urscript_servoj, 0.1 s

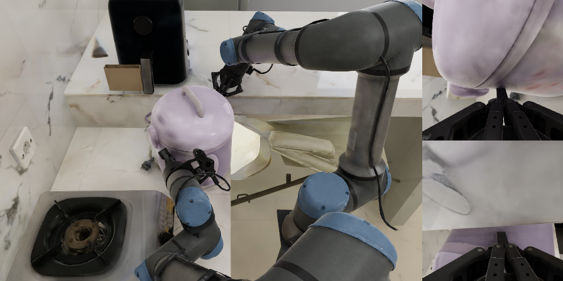R joints -151 -103 -106 -73 131 48, 276 -715 3, 49 46 -74, -84 48 -26, 0. L joints -136 -135 -90 18 68 80, 418 -460 -8, 31 -85 -43, -45 26 -85, 0. Camera 279 197 761, 1 -69 -73, -100 -2 0
servoj([-2.6285, -1.7983, -1.8479, -1.2794, 2.2817, 0.8403]) # right
rq_move(255) # right
servoj([-2.3755, -2.3526, -1.5777, 0.3166, 1.1910, 1.3987]) # left
rq_move(254) # left

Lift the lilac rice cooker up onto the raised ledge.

servoj([-2.6248, -1.7925, -1.8464, -1.2848, 2.2875, 0.8426]) # right
rq_move(254) # right
servoj([-2.3825, -2.3465, -1.5738, 0.3163, 1.1869, 1.3970]) # left
rq_move(255) # left
